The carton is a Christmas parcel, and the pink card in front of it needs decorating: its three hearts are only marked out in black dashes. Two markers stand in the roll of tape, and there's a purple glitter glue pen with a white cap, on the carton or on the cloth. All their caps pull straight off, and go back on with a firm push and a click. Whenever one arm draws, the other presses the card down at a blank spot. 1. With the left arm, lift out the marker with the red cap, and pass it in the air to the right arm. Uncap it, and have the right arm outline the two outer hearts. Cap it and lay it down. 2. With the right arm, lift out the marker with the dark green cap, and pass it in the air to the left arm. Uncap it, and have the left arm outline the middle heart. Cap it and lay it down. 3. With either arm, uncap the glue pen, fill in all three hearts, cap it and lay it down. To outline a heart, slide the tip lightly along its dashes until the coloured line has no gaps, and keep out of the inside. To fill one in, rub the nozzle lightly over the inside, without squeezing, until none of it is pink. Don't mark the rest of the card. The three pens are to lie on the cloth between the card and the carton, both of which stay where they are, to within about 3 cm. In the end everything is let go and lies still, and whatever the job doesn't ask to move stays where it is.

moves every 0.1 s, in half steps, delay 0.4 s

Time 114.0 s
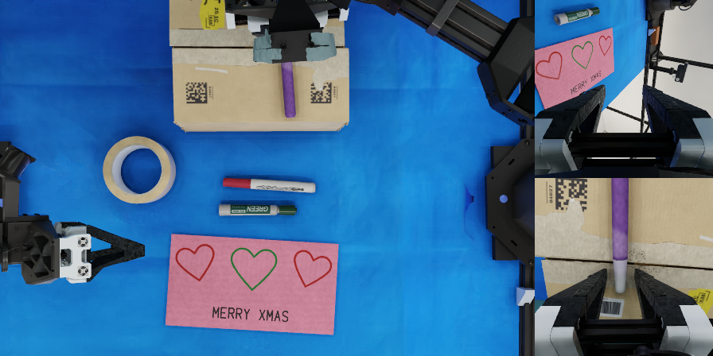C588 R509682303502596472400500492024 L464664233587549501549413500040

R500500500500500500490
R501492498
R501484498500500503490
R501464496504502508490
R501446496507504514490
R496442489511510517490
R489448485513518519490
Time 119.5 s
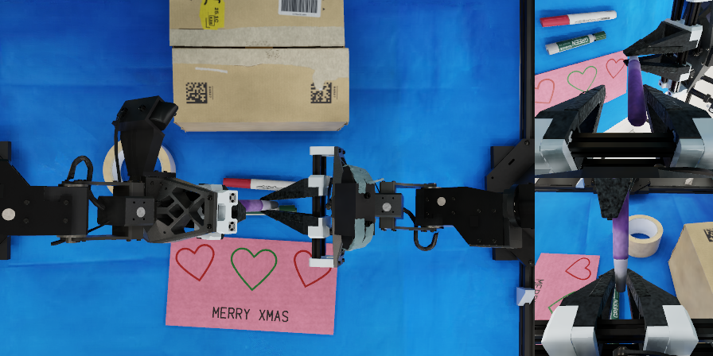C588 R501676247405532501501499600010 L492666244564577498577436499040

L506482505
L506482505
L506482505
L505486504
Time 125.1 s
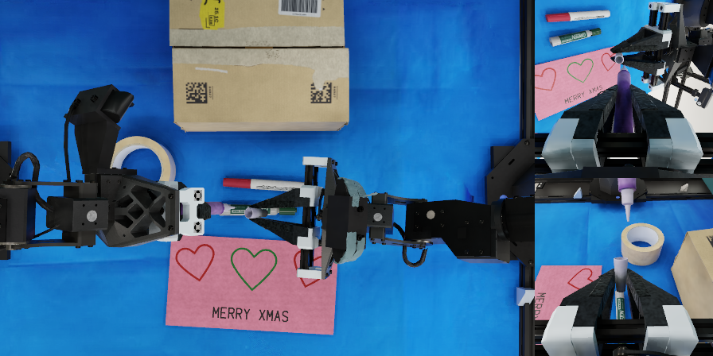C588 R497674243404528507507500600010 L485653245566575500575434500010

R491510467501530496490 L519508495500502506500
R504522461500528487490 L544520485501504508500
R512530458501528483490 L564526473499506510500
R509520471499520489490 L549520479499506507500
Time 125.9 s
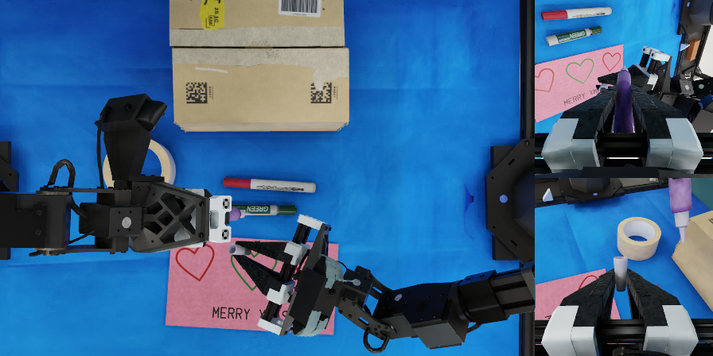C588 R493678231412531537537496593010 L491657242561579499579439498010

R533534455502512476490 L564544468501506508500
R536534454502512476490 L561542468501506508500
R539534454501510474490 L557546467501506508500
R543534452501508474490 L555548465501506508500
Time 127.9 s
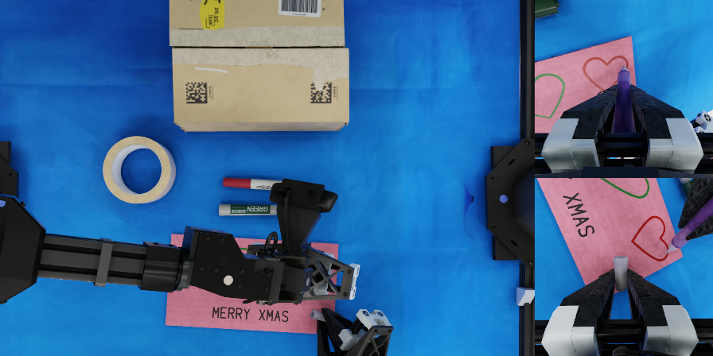C588 R526708203459572556543461582010 L523700221538592493591461484010

R500512497 L507486498
R501514496 L504490498
R503514497 L503492500
R504514498 L501494498
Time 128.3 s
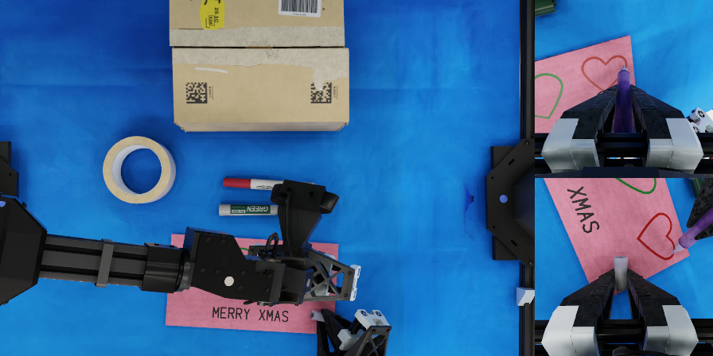C588 R526711203459573555541461582010 L524700221539592493590460484010

R504512498 L500494500
R504514498 L500494500
R504514498 L500494500
R504514498 L502494501
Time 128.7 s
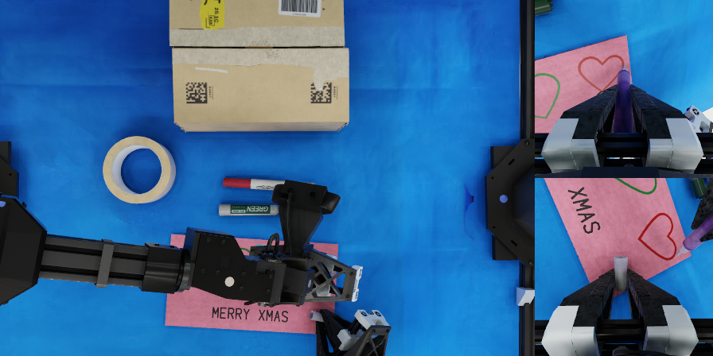C588 R525711202458572555542462582010 L524700221540592493590460484010

R504514498 L502494501
R504514498 L500494500
R504514498 L502496501
R506514500
R504514498
R504514498
R504514498
R504514498
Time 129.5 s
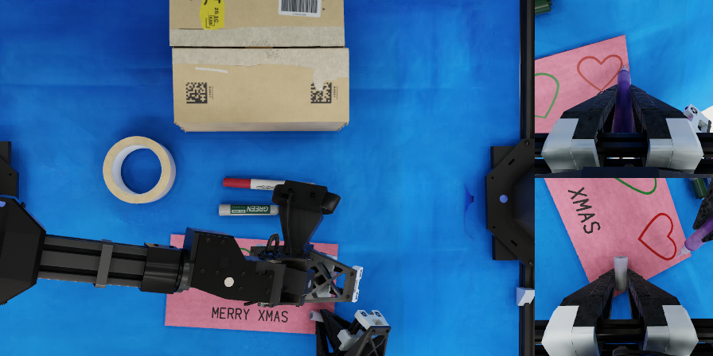C588 R525711202458572555542462582010 L525699221540591493590459484010

R504514498
R504514498
R504514498 L494514500
R506514500 L489530501
R504514498 L485536503
R504514498 L482536503
R506514500 L476526503
R506514500 L471518504
R504514498 L461516506
R504514498 L457518508
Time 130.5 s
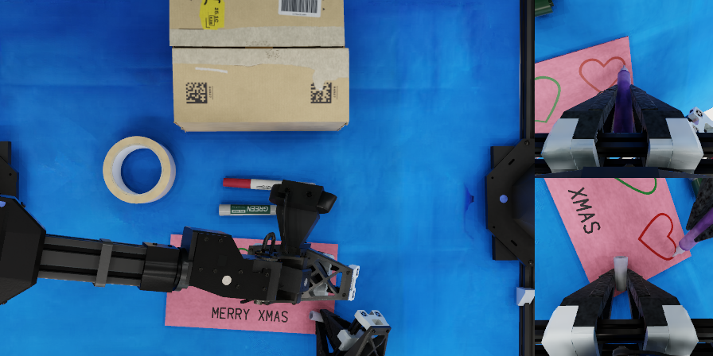C588 R525711202458572555542462582010 L524702221541591492589458484010

R504514498 L456516515500498506500
R504514498 L455516519500496506500
R504514498 L459516515
R504514498 L462518507500500503500
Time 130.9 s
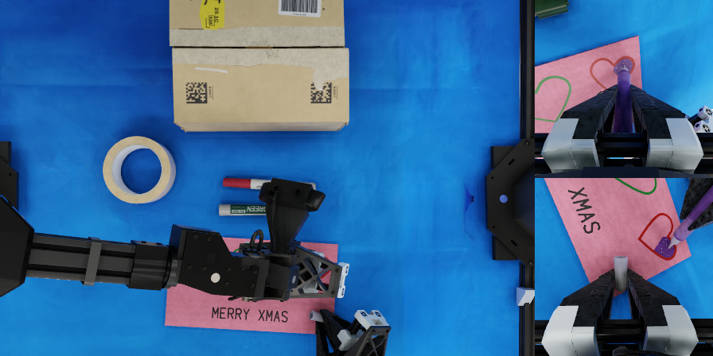C588 R525711202458572555542462582010 L520702222542591492589457484010

R504514498 L484514497
R504514498 L502512488502502504500
R504514498 L516514487
R504514498 L526520488
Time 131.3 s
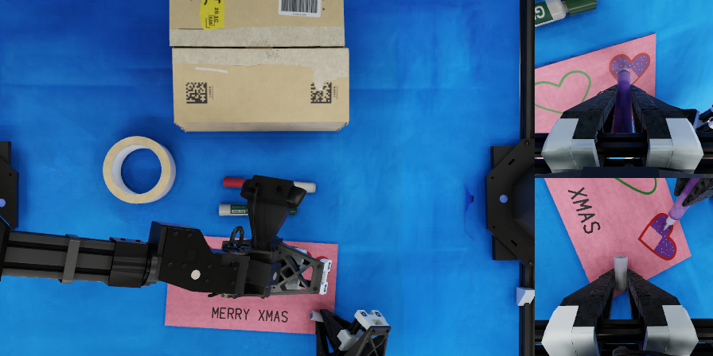C588 R525711202458572555542462582010 L514702223541591492590458485010

R504514498 L536528486500502506500
R504514498 L544526485
R504514498 L515530492
R504514498 L484530497
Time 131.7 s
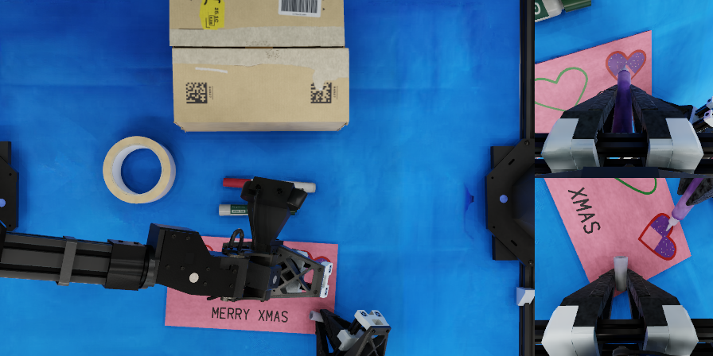C588 R525711202458572555542462582010 L516701222542590492589457484010

R504514498 L473530495500504506500
R504514498 L474518491502504504500
R504512498 L464516493500504506500
R504512498 L453516497
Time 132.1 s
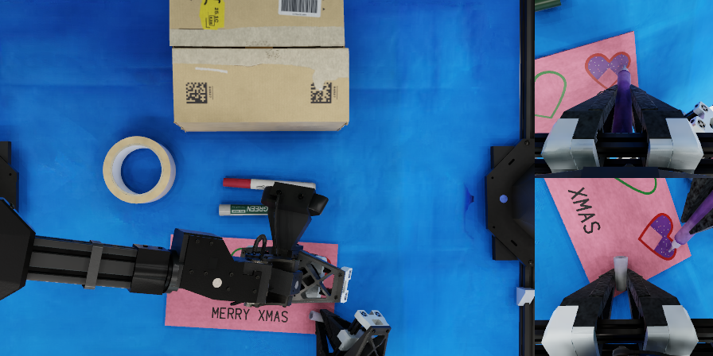C588 R525711202458572555542462582010 L522701220542591492589458484010

R504514498 L459516499
R504512498 L473518501
R504514498 L492514494
R504514498 L505510488
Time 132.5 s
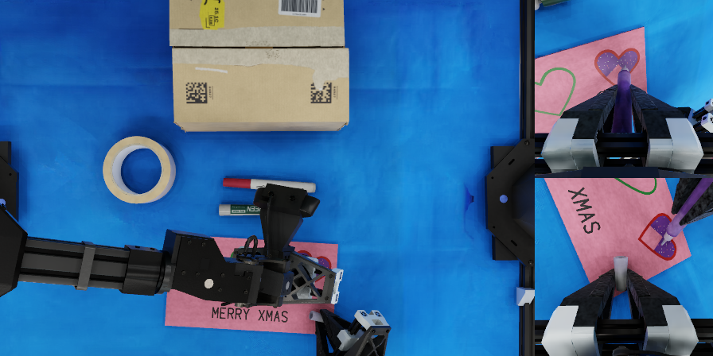C588 R525711202458572555542462582010 L518702219541591492589458484010

R504512498 L509512484500504503500
R504512498 L505518478502506504500
R504514498 L489528488502504504500
R504512498 L477534496502502504500
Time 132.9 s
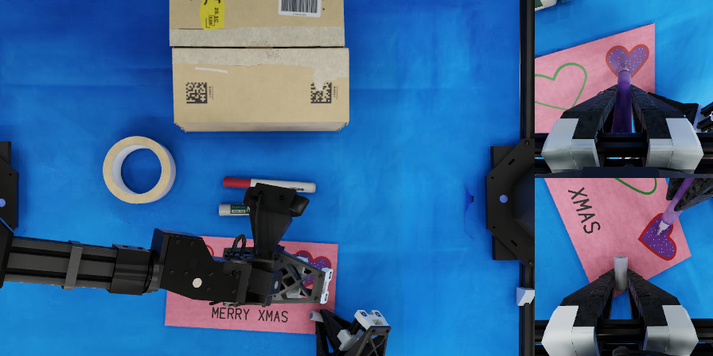C588 R525711202458572555542462582010 L515702219541591491589458483010

R504512498 L478528492502504504500
R504512498 L484516481502506504500
R504512498 L492492485500504506500
R504514498 L497472495
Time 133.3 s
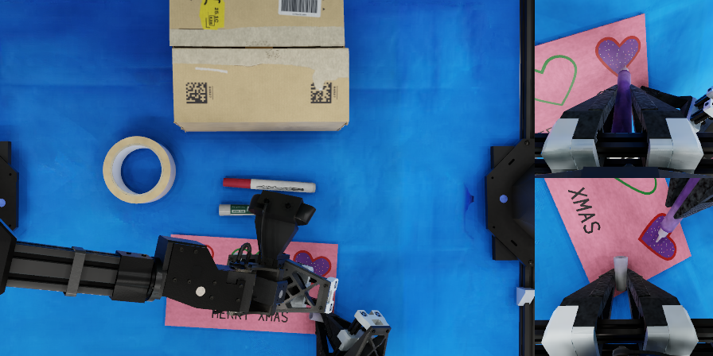C588 R525711202458572555542462582010 L517701217542590490589457482010

R504514498 L480470514500498503500
R504514498 L464478524
R504512498 L453494534
R504512498 L458506535502496501500
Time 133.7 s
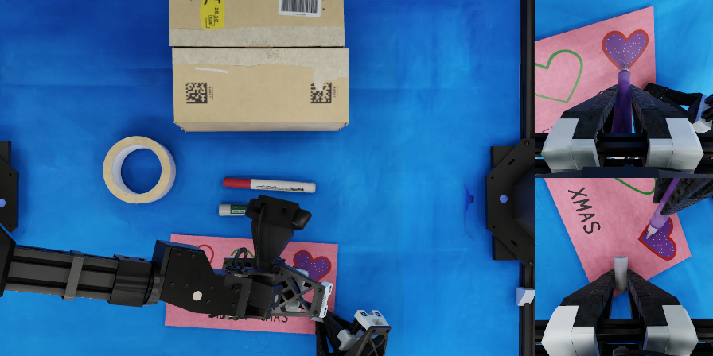C588 R525711202458572555542462582010 L515701215540591490589459480010

R504514498 L463514532502494504500
R504514498 L468518525
R504512498 L472522521
R504514498 L476522519
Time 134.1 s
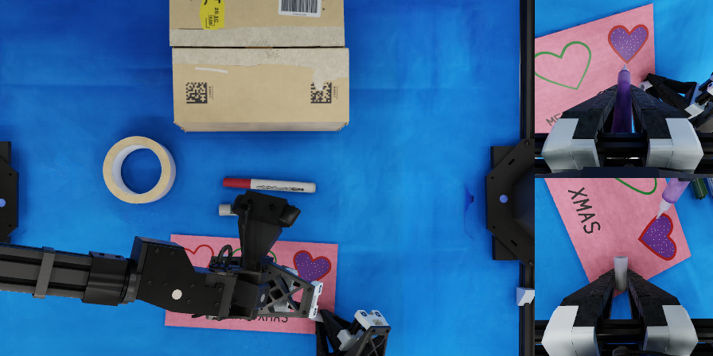C588 R525711202458572555542462582010 L510696217541591490589458481010

R504514498 L478522520
R504512498 L479520519
R504512498 L479522519500496503500
R504514498 L480520517
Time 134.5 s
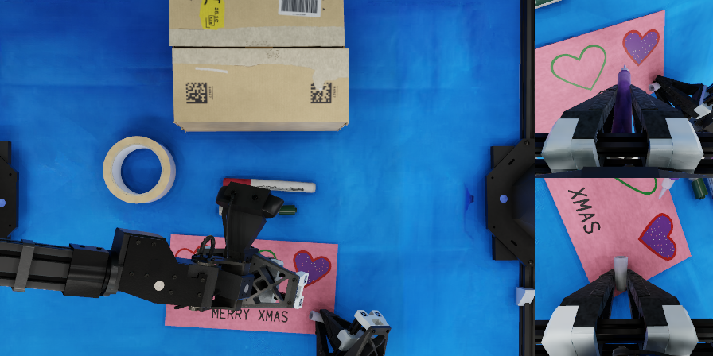C588 R525711202458572555542462582010 L506696220541591491589458482010

R504514498 L486520514
R504512498 L488518514
R504512498 L491518511
R504514498 L491518511
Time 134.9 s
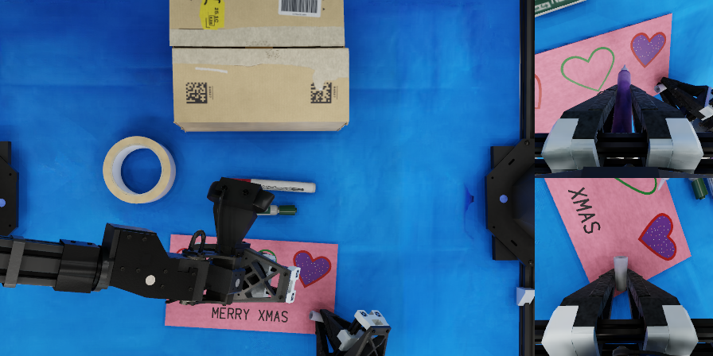C588 R525711202458572555542462582010 L504696221541591491589458483010

R504514498 L491518511
R504512498 L491518511
R504514498 L495514509
R504512498 L496512505
R504514498 L496512502
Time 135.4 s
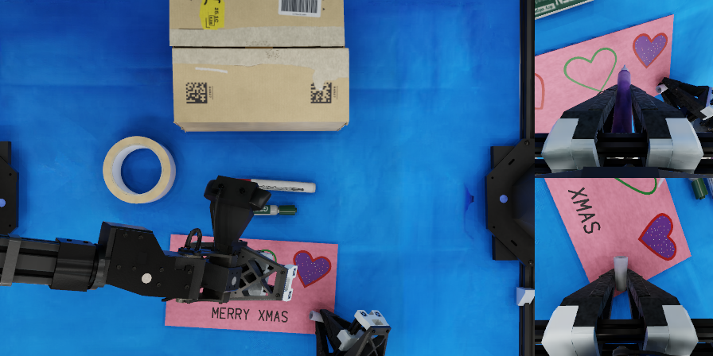C588 R525711202458572555542462582010 L503697222541591491589458483010

R504512498 L497510500
R504512498 L497508500
R504512498 L500506500
R504514498 L500504500
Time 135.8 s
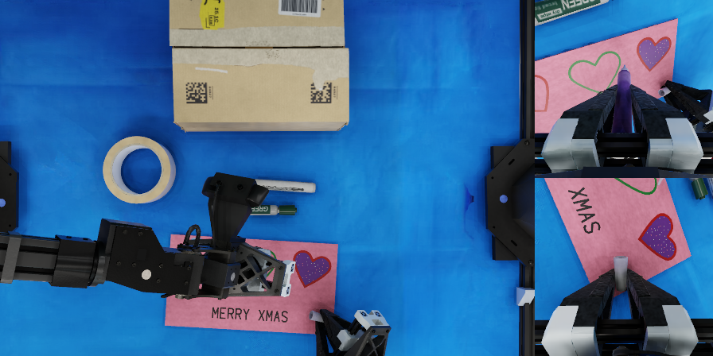C588 R525711202458572555542462582010 L502698223541591492589458483010

R504514498
R504512498
R504512498
R504512498 L494516500
R504512498 L490530502
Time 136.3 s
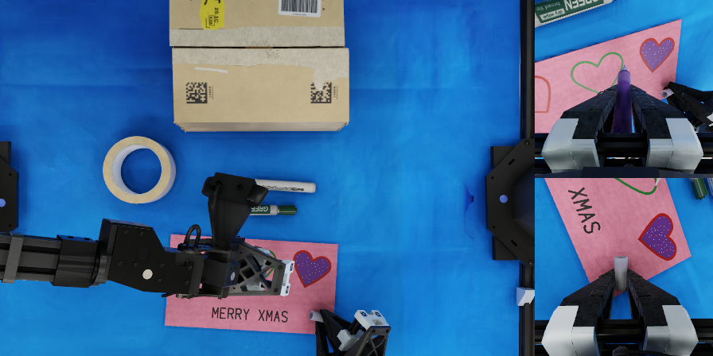C588 R525711202458572555542462582010 L502699223540591492590459483010

R504512498 L486532504
R504514498 L486526504
R504512498 L480514502
R504512498 L470508501
R504512498 L459506496502504504500
